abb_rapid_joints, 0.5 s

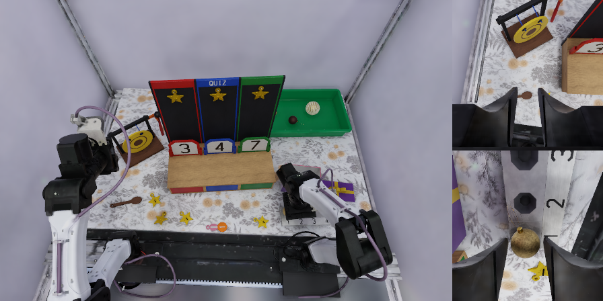R joints 21 77 39 -59 16 108, 170 -251 39, 2 -28 -96, -100 -8 0, 48. L joints 6 49 71 -58 -1 -1, 226 338 304, 81 12 -58, 14 -99 -1, 28. Camera -148 -20 999, 51 1 -86, 4 -100 1
T_ROB_R: MoveAbsJ [21.2,76.5,39.4,-58.6,15.5,108.0], vmax, fine, tool0;
T_ROB_R: g_MoveTo 48.4;
T_ROB_L: MoveAbsJ [6.4,48.6,70.9,-58.0,-1.0,-0.7], vmax, fine, tool0;
T_ROB_L: g_MoveTo 28.3;

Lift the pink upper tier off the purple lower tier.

T_ROB_R: MoveAbsJ [20.0,73.4,51.7,-73.7,16.2,107.2], vmax, fine, tool0;
T_ROB_R: g_MoveTo 48.8;
T_ROB_L: g_MoveTo 28.4;
